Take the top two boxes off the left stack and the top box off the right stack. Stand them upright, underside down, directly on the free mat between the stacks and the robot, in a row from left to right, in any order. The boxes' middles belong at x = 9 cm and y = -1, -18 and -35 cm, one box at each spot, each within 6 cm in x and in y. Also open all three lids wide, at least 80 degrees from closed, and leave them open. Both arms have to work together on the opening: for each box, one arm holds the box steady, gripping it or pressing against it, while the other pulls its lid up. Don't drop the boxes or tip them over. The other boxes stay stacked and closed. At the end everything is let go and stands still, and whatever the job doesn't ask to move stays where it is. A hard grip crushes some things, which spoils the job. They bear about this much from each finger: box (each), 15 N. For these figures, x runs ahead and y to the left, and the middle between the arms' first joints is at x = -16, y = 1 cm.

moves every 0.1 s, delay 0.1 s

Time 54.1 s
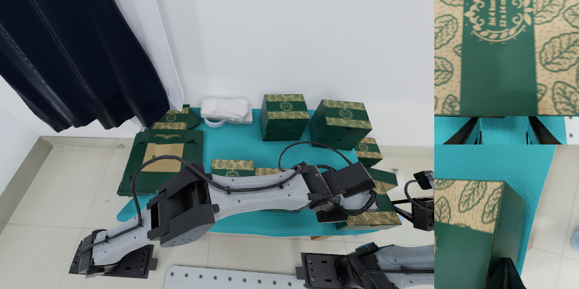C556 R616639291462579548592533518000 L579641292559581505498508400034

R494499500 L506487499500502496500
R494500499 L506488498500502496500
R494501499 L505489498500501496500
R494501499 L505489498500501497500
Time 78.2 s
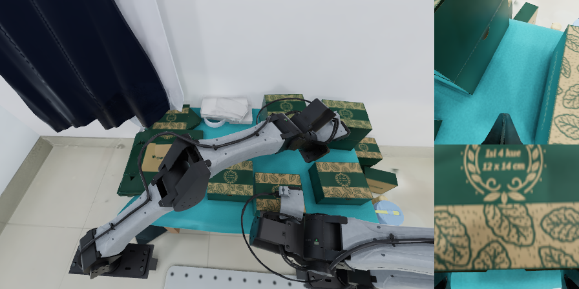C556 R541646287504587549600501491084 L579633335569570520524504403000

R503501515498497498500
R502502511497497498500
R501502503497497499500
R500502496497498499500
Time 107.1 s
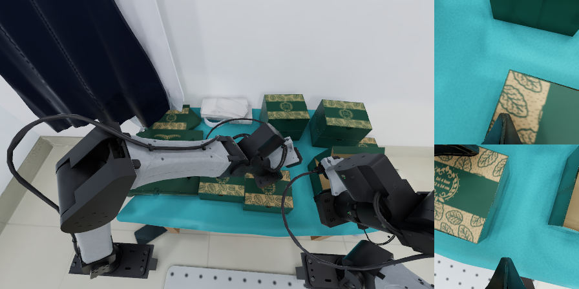C556 R558623290486590541597505524000 L541637319561577516521503402000

R482509496497514495500 L488450527505513491500
R479505498499514496500 L489450532507513491500
R476505498499512497500 L489451534507513491500
R477506498500511497500 L499446535508513488500
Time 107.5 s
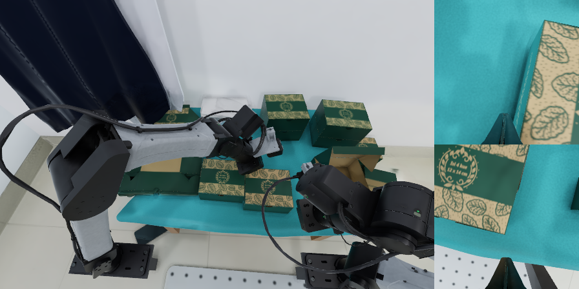C556 R550626286492594534599502517000 L530639326557582505513497401000

R476509500501510498500 L507456534509512487500
R474510503502508498500 L511466530510511487500
R476510504502507498500 L511472527509509488500
R485508504502506498500 L514466523509507488500
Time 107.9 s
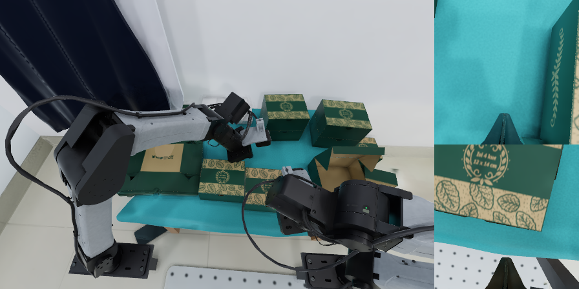C556 R541629285495595530599501512000 L525641334557582499505495400000

R489508506503505498500 L518456519510505487500
R489508507504503498500 L521449516511504487500
R489510507504502497500 L521448515511503487500
R491509506504501497500 L521448515510503487500
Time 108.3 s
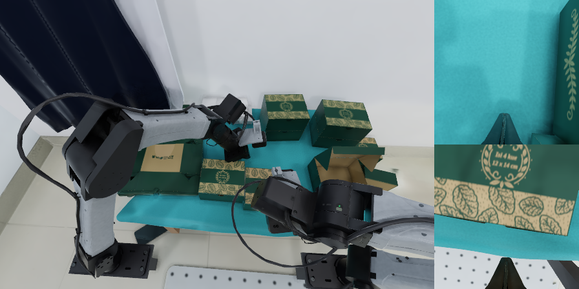C556 R536632285496595530600502508000 L524644336557582497502495400000

R493508506504501497500 L521449515510503487500
R494507506504501497500 L521449515510502487500
R494507506504501497500 L516455512509501489500
R493507506504501497500 L510464508506501492500
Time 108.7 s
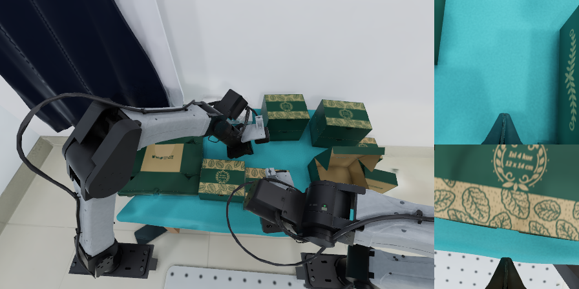C556 R533634286496595530600502508000 L526641337561579498501498400000

R495506505504501497500 L506472505505501494500
R497505505504501497500 L504482503503500496500
R499503505504501497500 L501494501
R500502505504501497500
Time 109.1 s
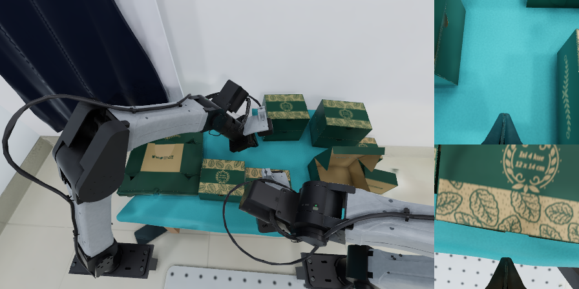C556 R531635286496596529600502508000 L529632339567575502499503400000

R500502505504501497500 L499502501
R501503504504501497500 L499502501
R501502504504501497500 L499502501
R501501503503500498500 L499502501
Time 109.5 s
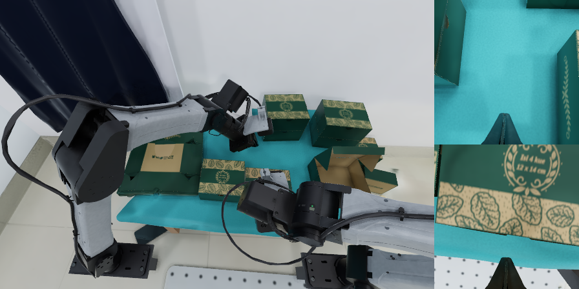C556 R531635287497595531600500507000 L529631339567575502499503400000

R501501502 L499502500
L499502500
L499502500
L499502500
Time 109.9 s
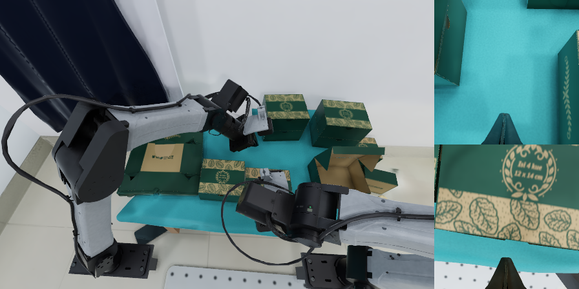C556 R531635288499594533600499507000 L529631340567574502500503400000

L499502500
L499502499
L499502500
L499502500
L499502500
L500502499
R493505498499501500500 L500502499
R484509498
R478510498 L500502499
R475507499500503501500
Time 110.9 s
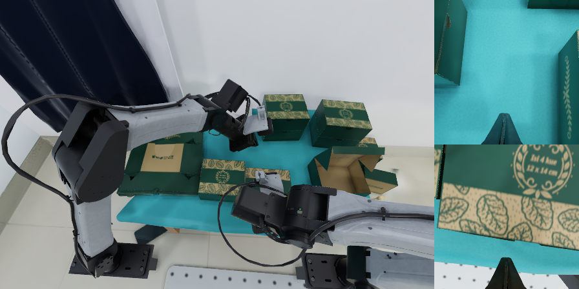C556 R529638287500595533600497508000 L529631340567574502500503400000

R479507505501504502500
R486510511501504502500
R498506515501503501500 L499502499
R506501516
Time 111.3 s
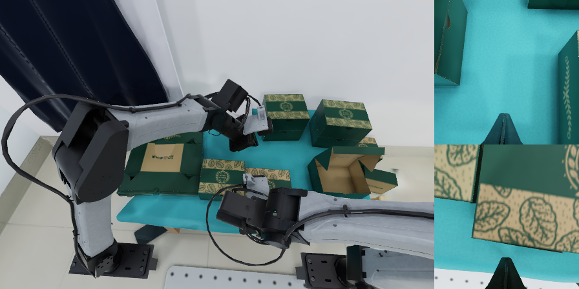C556 R522642288499595533600499507000 L529631340567574502500503400000

R512499517
R514499517
R516500516
R518500514
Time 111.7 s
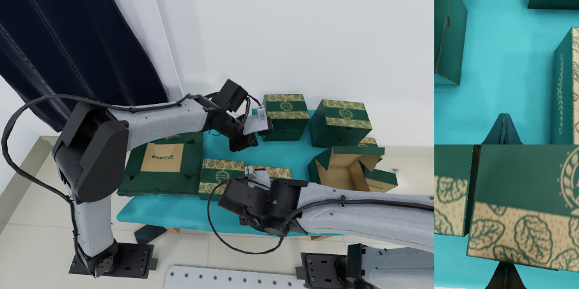C556 R524642293500594534600499504000 L529631340567574502500503400000

R518500511
R517501509
R515502507
R513502503
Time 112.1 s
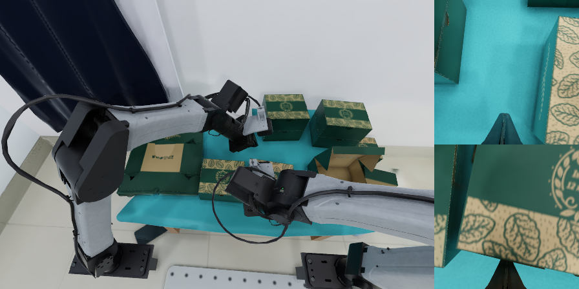C556 R527642298500594534600499504000 L529632339566575502500503400000

R512502502
R512501503
R513501504
R513502504
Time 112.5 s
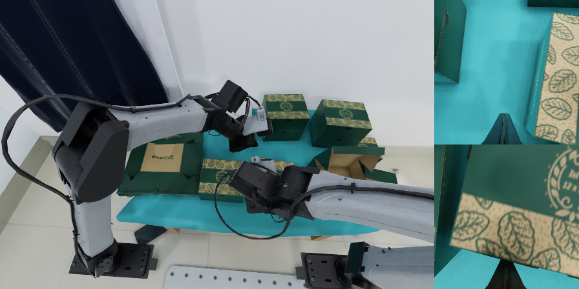C556 R529642300500594534600498505000 L529632339566575502500503400000

R511502502
R510502500
R508502498
R508502498
